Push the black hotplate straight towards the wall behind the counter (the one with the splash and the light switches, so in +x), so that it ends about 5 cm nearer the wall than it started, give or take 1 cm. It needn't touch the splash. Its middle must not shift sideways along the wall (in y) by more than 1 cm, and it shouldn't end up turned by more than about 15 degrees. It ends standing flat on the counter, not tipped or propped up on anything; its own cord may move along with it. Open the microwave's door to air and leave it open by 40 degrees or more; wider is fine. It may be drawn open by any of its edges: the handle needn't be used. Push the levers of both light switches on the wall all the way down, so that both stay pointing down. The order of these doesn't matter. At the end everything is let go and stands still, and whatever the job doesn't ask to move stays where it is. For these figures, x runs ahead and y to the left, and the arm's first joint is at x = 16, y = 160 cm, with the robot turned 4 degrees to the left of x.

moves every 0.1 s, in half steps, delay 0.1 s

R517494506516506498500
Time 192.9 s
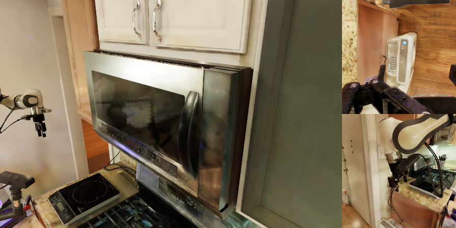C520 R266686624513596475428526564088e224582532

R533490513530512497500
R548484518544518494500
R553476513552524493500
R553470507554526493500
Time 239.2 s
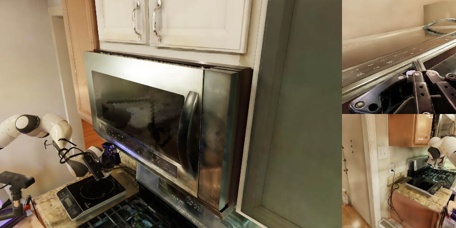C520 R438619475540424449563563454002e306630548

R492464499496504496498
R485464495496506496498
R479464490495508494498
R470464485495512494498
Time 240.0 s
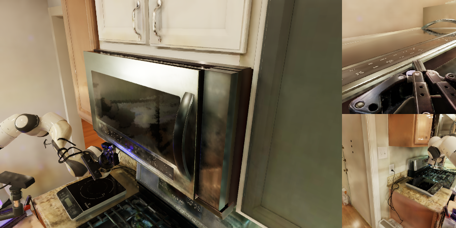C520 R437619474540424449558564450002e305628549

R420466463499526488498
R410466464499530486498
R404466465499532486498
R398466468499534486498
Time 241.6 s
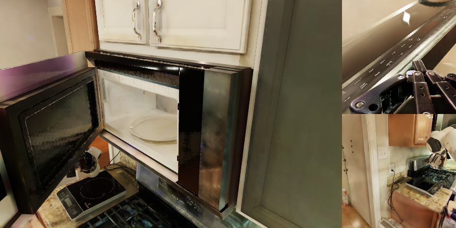C520 R400619467512424436532564430002e295616556

R453470513493516493498
R463498510493514493498
R467522507493512491498
R471526507493512491498
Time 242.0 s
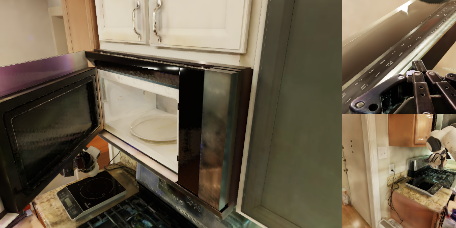C520 R397619468510424436529563428002e294616557

R471544507493512493532
R472558505495510492532
R476570504495508494531
R481564508493506495518
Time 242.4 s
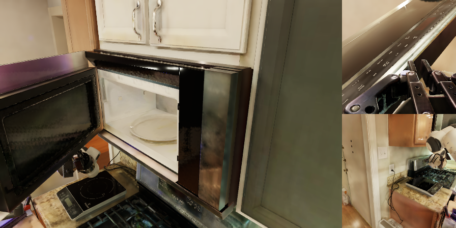C520 R395621467507424436528563428022e295616557

R483566512493506495540
R485570509496504496540
R487576507498504496540
R487576507498504496540
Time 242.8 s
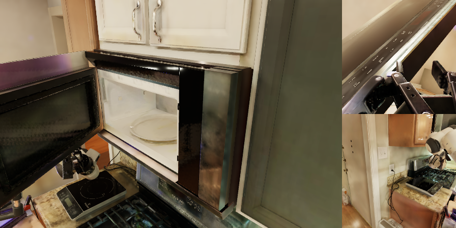C520 R394623468506422437528562426053e296618557

R486578503498504496529
R486580503498504496516
R486578501
R488572501
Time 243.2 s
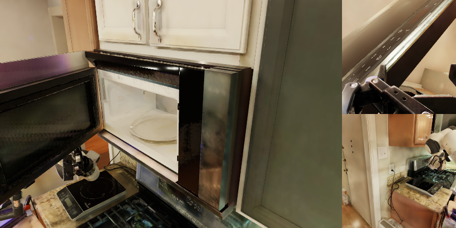C520 R393625469506422438528561426088e296619558

R488566501
R490562499
R490560499
R490560499
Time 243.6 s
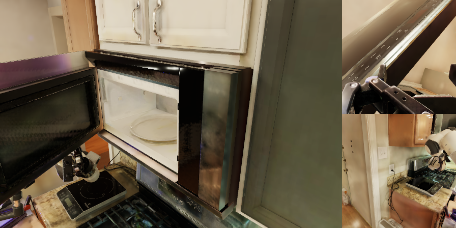C520 R393627469505422438528561426088e297620558

R494554501
R498540502
R502522502
R502506502
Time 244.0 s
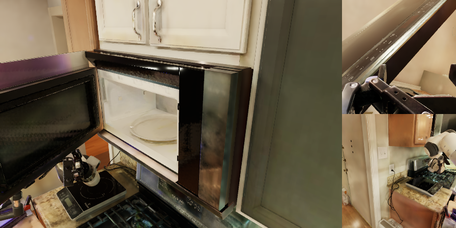C520 R392634469504422438528560425088e299624558

R502494500
R498490498
R498492498
R496494498
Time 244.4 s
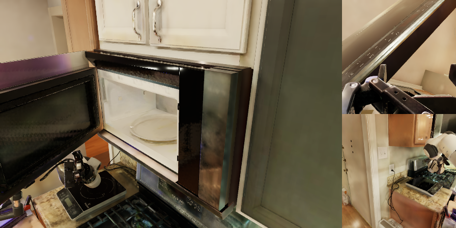C520 R392635469503421439528559425088e300626558

R496496498
R496496498
R496496498
R496498498
R496498498
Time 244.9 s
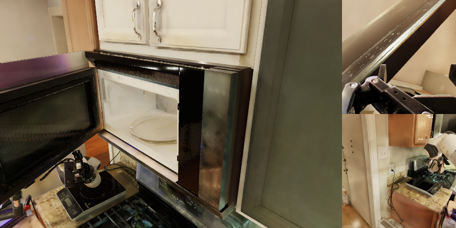C520 R392634469503421439529559425088e300626558

hold
R496502500
R498504500
R500504502
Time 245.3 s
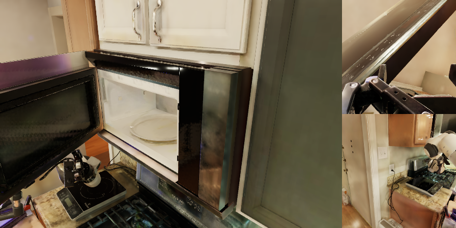C520 R392633469502421439528559425088e300625558

R502504504
R502502504
R504502504
R502500500
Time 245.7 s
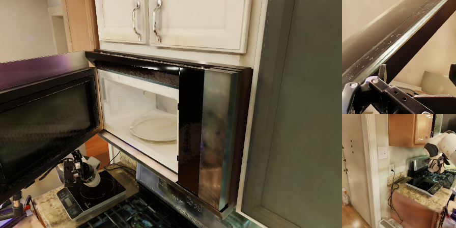C520 R392634469503421438528560425088e300625558

hold
hold
hold
hold
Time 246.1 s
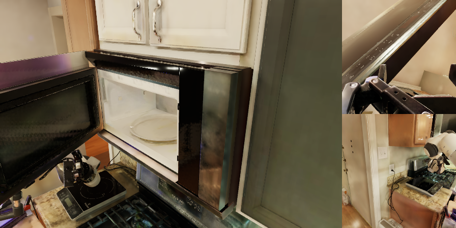C520 R392634469503422438528560425088e300624559

hold
hold
hold
hold
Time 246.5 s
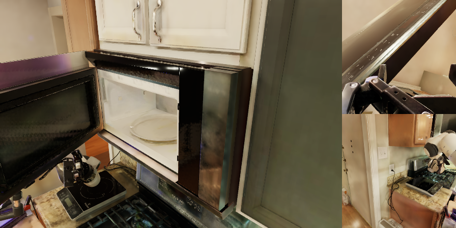C520 R392634469503422438528560425088e299624559

hold
hold
hold
hold
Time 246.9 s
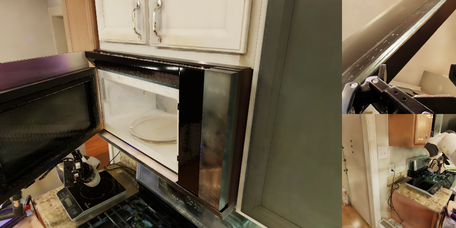C520 R392634469503422438528560425088e299624559

done
